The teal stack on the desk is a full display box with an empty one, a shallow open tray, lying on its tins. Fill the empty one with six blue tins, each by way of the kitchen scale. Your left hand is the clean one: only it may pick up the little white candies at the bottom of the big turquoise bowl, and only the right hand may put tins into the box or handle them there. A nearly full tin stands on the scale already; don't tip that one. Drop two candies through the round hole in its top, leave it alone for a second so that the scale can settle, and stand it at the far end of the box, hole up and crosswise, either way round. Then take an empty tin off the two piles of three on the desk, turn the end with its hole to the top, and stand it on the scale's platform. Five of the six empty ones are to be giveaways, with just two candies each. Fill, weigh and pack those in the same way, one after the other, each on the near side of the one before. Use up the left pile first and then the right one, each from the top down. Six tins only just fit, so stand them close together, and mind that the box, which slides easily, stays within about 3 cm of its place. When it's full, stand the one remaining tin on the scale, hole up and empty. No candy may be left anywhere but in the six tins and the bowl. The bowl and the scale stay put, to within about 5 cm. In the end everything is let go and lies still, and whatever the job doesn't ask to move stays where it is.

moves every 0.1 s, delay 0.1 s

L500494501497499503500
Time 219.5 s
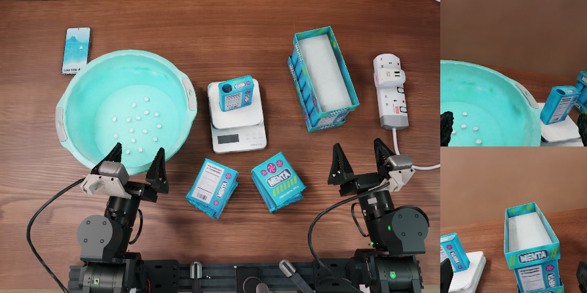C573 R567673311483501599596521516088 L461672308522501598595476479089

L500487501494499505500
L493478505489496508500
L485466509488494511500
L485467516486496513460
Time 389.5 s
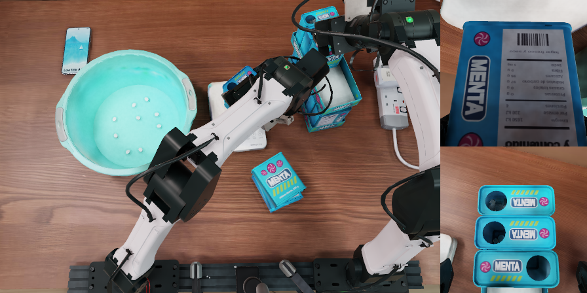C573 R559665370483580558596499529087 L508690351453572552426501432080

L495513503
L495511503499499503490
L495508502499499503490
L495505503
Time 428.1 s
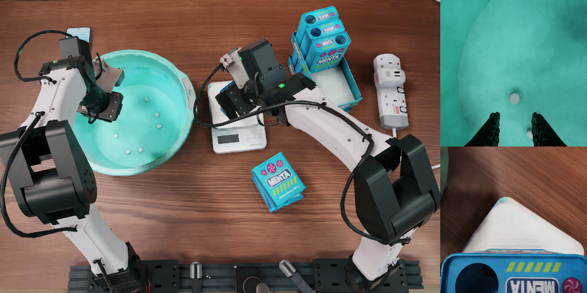C573 R507697352463581545576499565079 L431713341504599509597499475022

R501501500499501500460
R500501500499500500460
R500500500499500500460
R505482505501504501490
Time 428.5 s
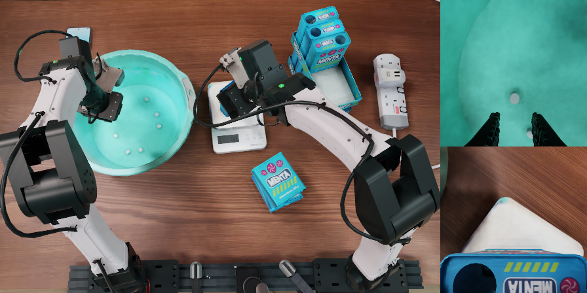C573 R507697352463581545576499565080 L431713341504599509597499475022

R510463510503507502490
R523445507504511503490
R534428507507513504490
R527429510510511505490
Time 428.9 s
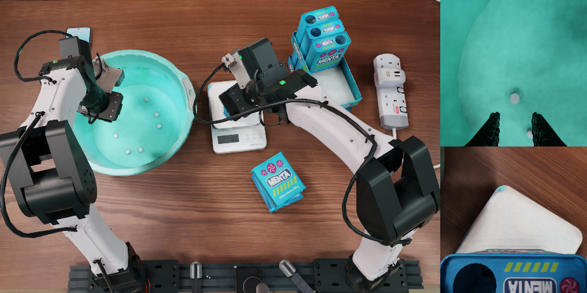C573 R512694348468585541580501560080 L431713341504599509597499475022

R534422512513511506490
R543426506511512505490
R555426499509511504490
R539436503511508505490
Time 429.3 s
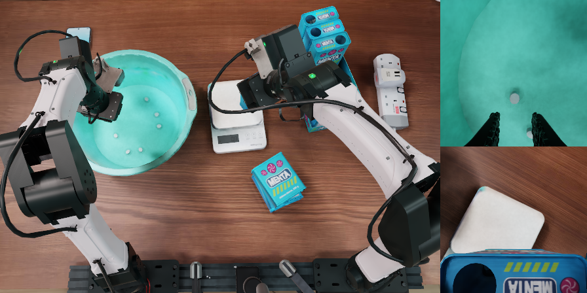C573 R524679348472584547586500551080 L431713341504599509597499475022

R538435501512505505490
R544439498510506504490
R556436496509508503490
R553436499512507504490
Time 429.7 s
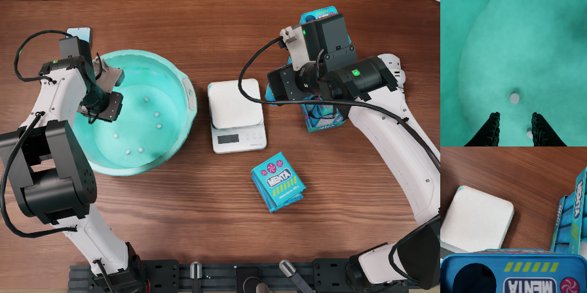C573 R539668347477582552591500542080 L431713341504599509597499475022

R546443500512505503490
R541452498511504502490
R527462498509502502490
R527471502509502502490
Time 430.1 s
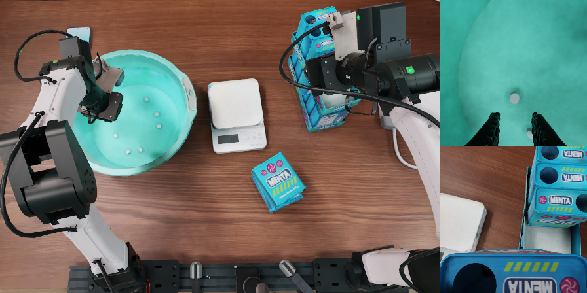C573 R553660347481580557594499533080 L431713341504599509597499475022

R529478505509502502490
R525480504509501502490
R516490505507501501490
R508498504505500500490
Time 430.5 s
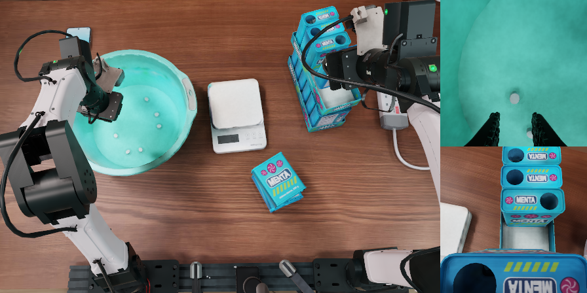C573 R560660350482578560595499530080 L431713341504599509597499475022

R507502506504501500490
R509504506503502499490
R509504506503502499490
R510504506502502499490
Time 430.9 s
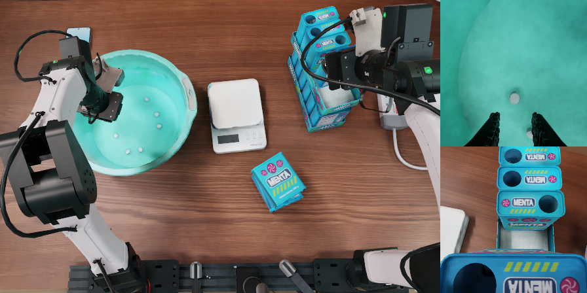C573 R560662351482577561596499530080 L431713341504599509597499475022

R509503505
R508502506
R507502506
R507503506
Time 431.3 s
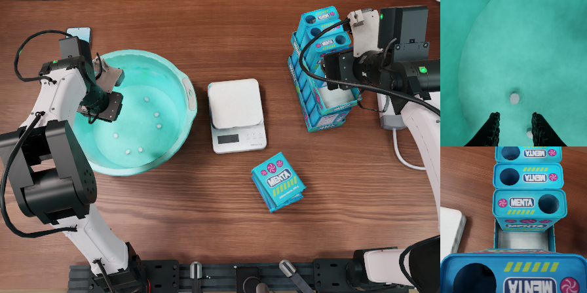C573 R561665353482577561596499529080 L431713341504599509597499475022

R507503505
R507500503
R507497502
R507494502503501500490
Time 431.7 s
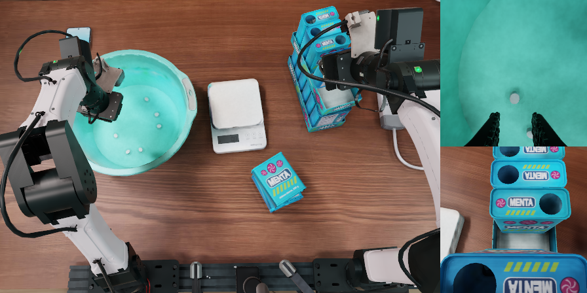C573 R561667353482577561596499529080 L431713341504599509597499475022

R507494502503501500490
R507494502503501499490
R506494501
R504494500
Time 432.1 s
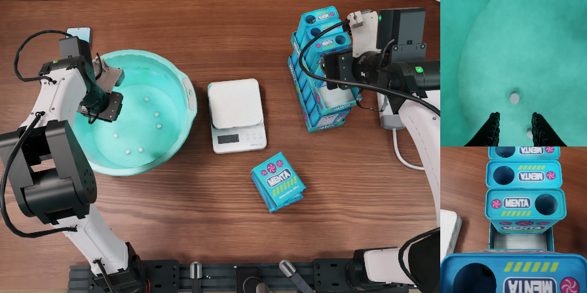C573 R562667354483577562596499528080 L431713341504599509597499475022

R502495500
R501495500
R501495499
R501495499
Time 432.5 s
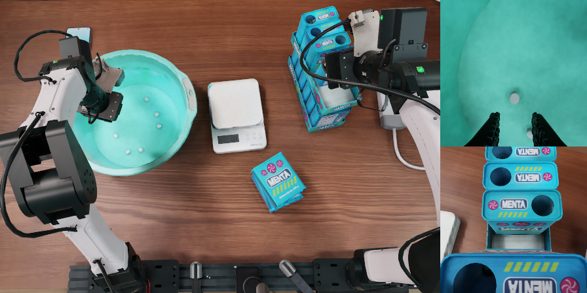C573 R562667354483577562596498528080 L431713341504599509597499475022

R500495499
R500496499
R500498499
hold
